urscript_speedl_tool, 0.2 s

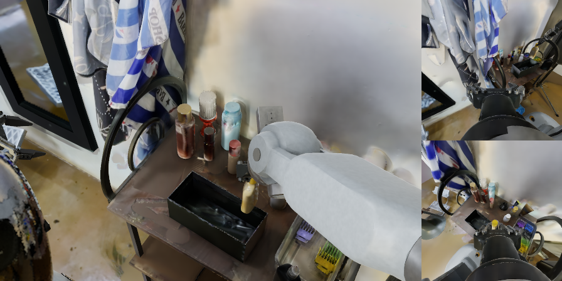R 89 704 513, -4 86 50, 100 1 6, 23. L -397 714 628, 68 59 43, 52 3 -85, 102. Camera 947, 0 75 66, 100 0 0

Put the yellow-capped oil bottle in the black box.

speedl(in_tool([-0.040, -0.023, -0.047, -0.13, -0.03, 0.19]), a=5) # right
rq_move(236) # right
speedl(in_tool([0.000, 0.000, 0.000, 0.00, 0.00, 0.00]), a=5) # left
rq_move(0) # left
